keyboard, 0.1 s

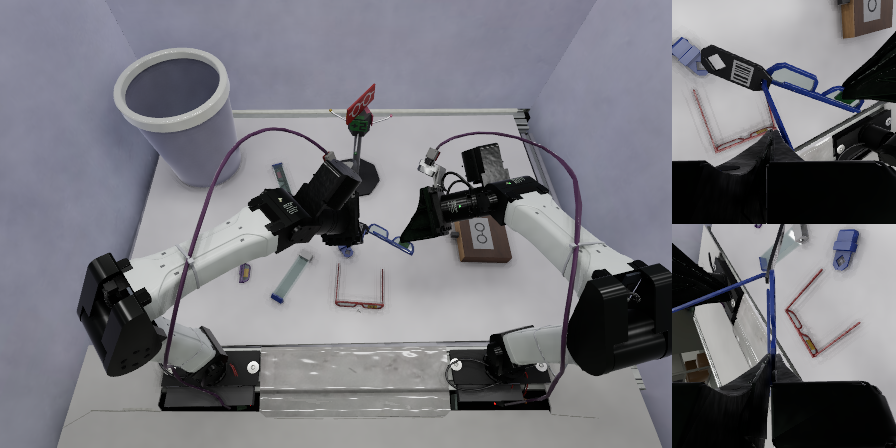R 143 668 349, -87 49 6, 46 76 46, 3. L 48 659 341, 51 75 42, 86 -46 -21, 0. Camera 851, 0 87 49, 100 0 0

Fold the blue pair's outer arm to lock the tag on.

R> x3 L> d8 f4 s1
